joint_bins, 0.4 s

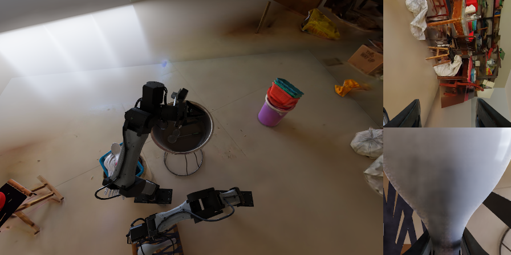R joints 110 127 90 -41 3 -6, -149 207 368, -1 22 -98, 90 42 8, 23. L joints -21 83 119 -65 61 -55, 211 -12 874, 7 -97 -23, -14 -24 96, 47. Camera -133 8 1352, 52 2 -85, 3 -100 0

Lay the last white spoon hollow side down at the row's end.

125 139 142 115 120 134 0 128 128 128 128 128 128 126
